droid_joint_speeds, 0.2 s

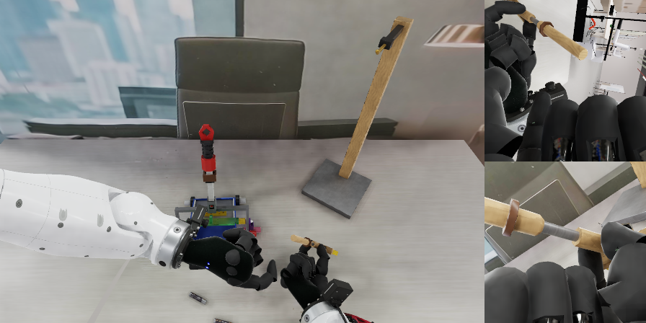R joints -63 -43 -5 -97 -164 -17 49, 409 -189 77, 81 -58 5, -58 -78 23, 10, tips -11 -139 187, -4 -152 186, -19 -117 104, -8 -115 99, 5 -116 88. L joints 3 -60 48 -92 94 33 45, 339 -59 164, 36 -60 -71, -51 -77 39, 30, tips -20 136 200, -15 169 193, -13 122 113, 1 121 103, 13 122 90. Camera 90 -16 695, 69 -1 -73, -2 -100 0

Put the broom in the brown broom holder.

[0.10, -0.03, -0.15, -0.02, -0.06, -0.18, -0.01, 1.00, 0.000, 0.000, 0.000, 0.000, 0.000, 0.000, 0.000, 0.000, 0.000, 0.000, 0.000, 0.000, 0.000, 0.000, 0.000, 0.00, 0.00, 0.00, 0.00, 0.00, 0.00, 0.00, 0.69, 0.000, 0.000, 0.000, 0.000, 0.000, 0.000, 0.000, 0.000, 0.000, 0.000, 0.000, 0.000, 0.000, 0.000, 0.000]
